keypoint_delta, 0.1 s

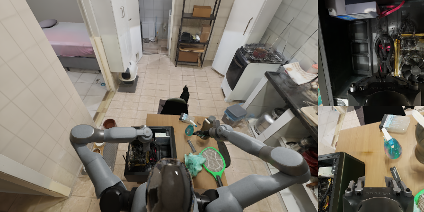R 324 990 586, -39 82 41, 91 41 4, 49. L -28 1053 499, 19 97 16, -98 19 -2, 4. Camera 1241, 1 74 67, 100 -2 0

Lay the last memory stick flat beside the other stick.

R491497494491492501497501499 L508496500516497501507496501
